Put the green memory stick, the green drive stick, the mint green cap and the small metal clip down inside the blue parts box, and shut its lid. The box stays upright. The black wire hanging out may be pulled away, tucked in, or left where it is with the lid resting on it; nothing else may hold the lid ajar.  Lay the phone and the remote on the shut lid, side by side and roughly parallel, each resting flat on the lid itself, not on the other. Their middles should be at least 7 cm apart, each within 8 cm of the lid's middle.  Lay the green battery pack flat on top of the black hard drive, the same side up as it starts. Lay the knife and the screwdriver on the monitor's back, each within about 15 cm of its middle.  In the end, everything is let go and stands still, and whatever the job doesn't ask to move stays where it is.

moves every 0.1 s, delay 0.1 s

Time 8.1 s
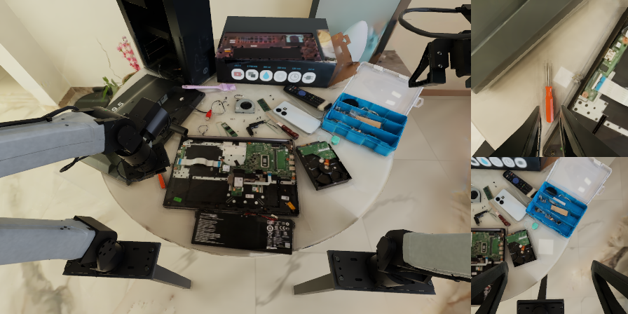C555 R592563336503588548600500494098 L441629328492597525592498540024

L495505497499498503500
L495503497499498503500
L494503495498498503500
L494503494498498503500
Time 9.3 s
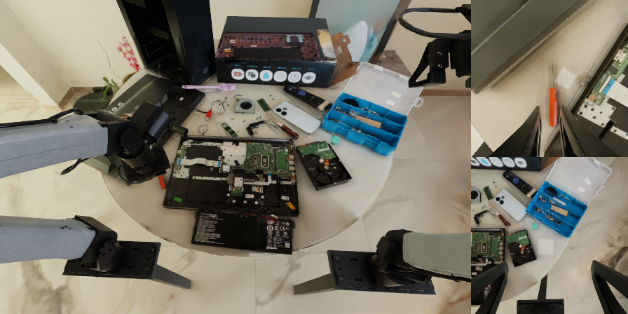C555 R592563336503588548600500494098 L439630328489596524591500542024

hold
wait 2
L503502501500502500504
L504504500500504500500
L504504501500504500500
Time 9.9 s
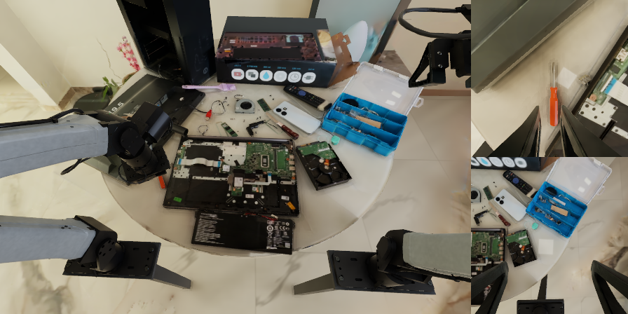C555 R592563336503588548600500494098 L439630328488597523591501542027

L503506501501503499500
L502508501
L502509501
L503509502
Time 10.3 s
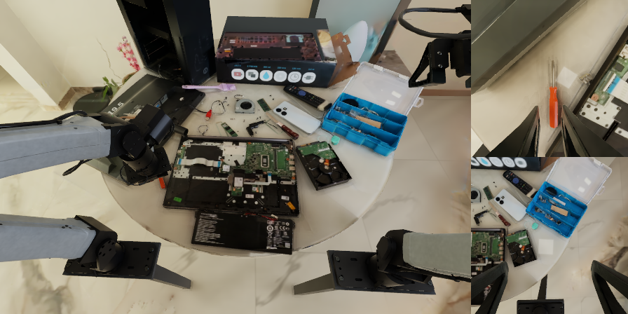C555 R592563336503588548600500494098 L440632327489597523591501541027

L503509503
L503508502
L503509502
L503509502
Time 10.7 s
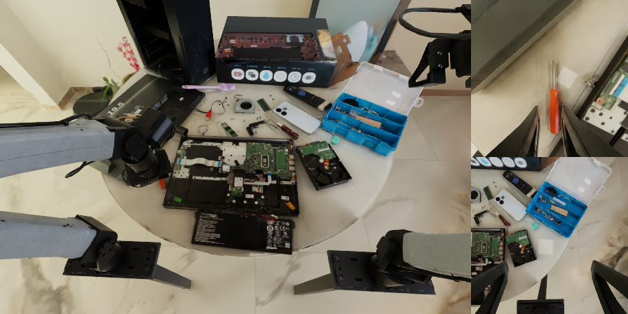C555 R592563336503588548600500494098 L440634327489597524591501541027

L503509502
L503509502
L503509502
L503508502
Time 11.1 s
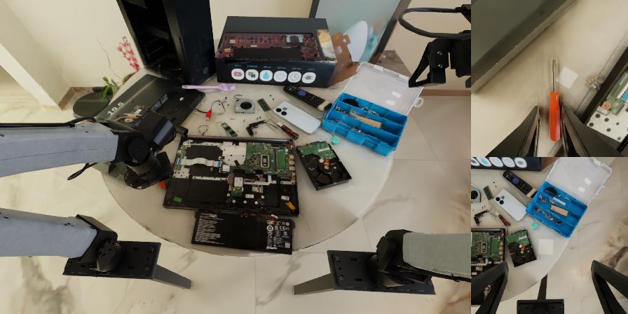C555 R592563336503588548600500494098 L440637327489597523591501541027

L503509502
L500500500500500500500
L500500500
hold
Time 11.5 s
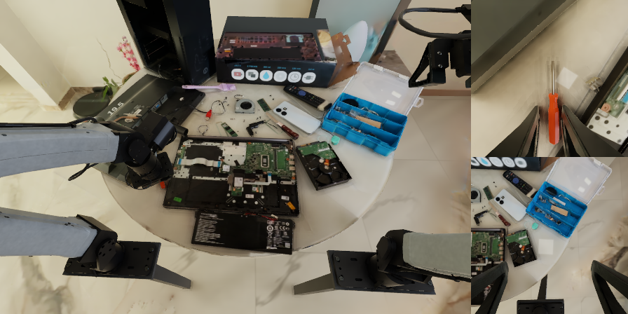C555 R592563336503588548600500494098 L440637328489596524591500541027

hold
L501499501500500500474
L501498501500500500474
L500498501500500500490
L500498501500500500492
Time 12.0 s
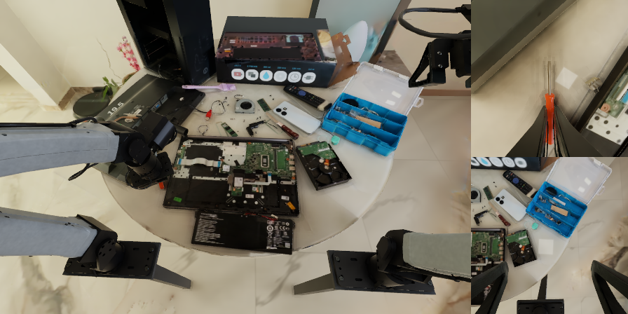C555 R592563336503588548600500494098 L440637328489596524591500541009

L501493501500500500492
L501488501500500500492
L501474502
L502462503
